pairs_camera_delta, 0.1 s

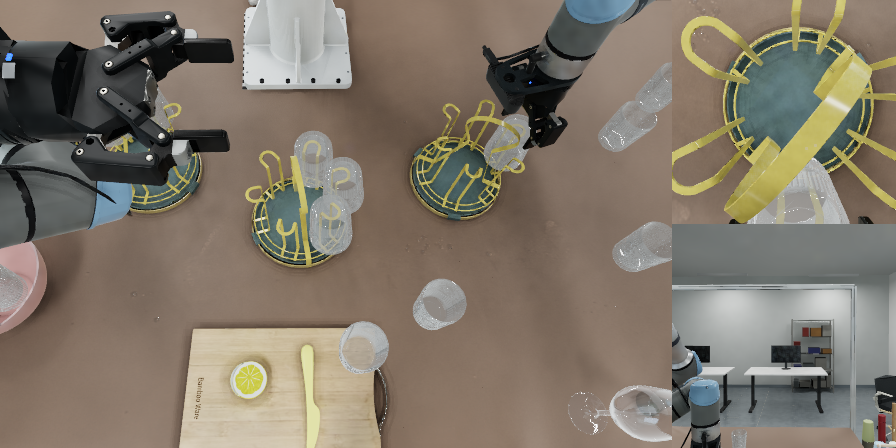R -83 -104 344, 100 -3 9, 6 92 -40, 88. L 344 -179 820, 2 40 92, -33 -86 38, 79. Camera 815, 7 -41 -91

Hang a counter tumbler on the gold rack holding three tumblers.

R: position x=+0 y=+0 z=+0 | L: position x=+2 y=-8 z=-20 rotation rx=+0.0 ry=+0.0 rz=-0.2 grip=-1
